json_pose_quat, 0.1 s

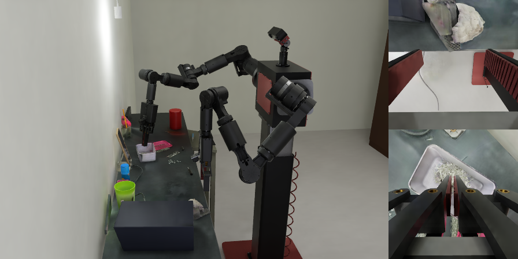R 628 -93 84, 16 13 -98, 65 -76 0, 3. L 376 471 121, 1 2 -100, -1 -100 -2, 86. Camera 548 1776 839, -9 -93 -34, -100 10 0
{"right": {"position": [0.628, -0.093, 0.084], "rotation": [0.035, -0.932, -0.347, -0.100], "gripper": 0.003}, "left": {"position": [0.376, 0.471, 0.121], "rotation": [0.008, -1.000, 0.005, -0.006], "gripper": 0.086}}

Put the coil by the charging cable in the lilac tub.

{"right": {"gripper": 0.000}, "left": {"position": [0.376, 0.470, 0.121], "rotation": [0.007, -1.000, 0.005, -0.006]}}
